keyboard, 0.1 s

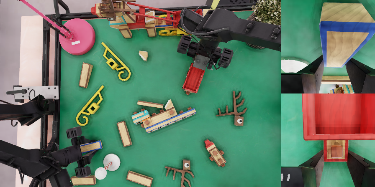R 112 799 162, -9 97 -24, -93 0 36, 31. L -290 803 -164, 48 87 12, -25 1 97, 31. Camera 822, -13 99 5, 99 13 0

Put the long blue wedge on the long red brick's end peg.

R> a1 r9 i1 x15 L> a1 r12 s1 x15
